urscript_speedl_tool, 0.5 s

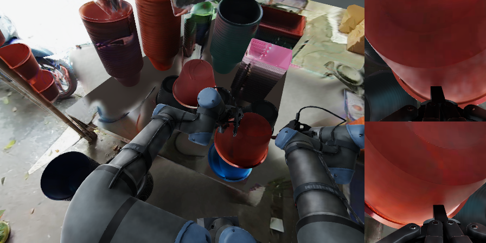R 460 716 299, -33 88 34, 29 -25 92, 0. L 239 717 367, 46 88 11, -28 26 -93, 0. Camera 1070, 2 88 47, 100 -2 0

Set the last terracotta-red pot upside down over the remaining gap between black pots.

speedl(in_tool([0.018, 0.043, -0.034, 0.00, 0.00, -0.01]), a=5) # right
rq_move(255) # right
speedl(in_tool([0.014, -0.039, -0.037, 0.00, 0.00, -0.01]), a=5) # left
rq_move(254) # left
